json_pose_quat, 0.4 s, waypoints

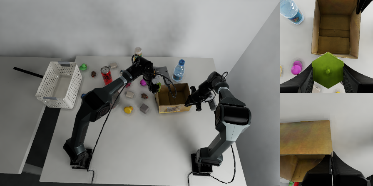R 287 -245 92, -7 42 -90, -99 -12 3, 4. L 352 -61 165, 15 -34 -93, -97 -23 -7, 48. Camera -167 -8 939, 52 3 -85, 5 -100 -1
{"right": {"position": [0.287, -0.245, 0.092], "rotation": [0.137, -0.727, 0.650, 0.173], "gripper": 0.004}, "left": {"position": [0.352, -0.061, 0.165], "rotation": [0.088, 0.767, -0.614, 0.165], "gripper": 0.048}}

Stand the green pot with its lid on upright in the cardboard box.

{"right": {"position": [0.284, -0.244, 0.092], "rotation": [0.135, -0.727, 0.649, 0.179], "gripper": 0.000}, "left": {"position": [0.360, -0.064, 0.177], "rotation": [0.085, 0.764, -0.609, 0.193], "gripper": 0.003}}
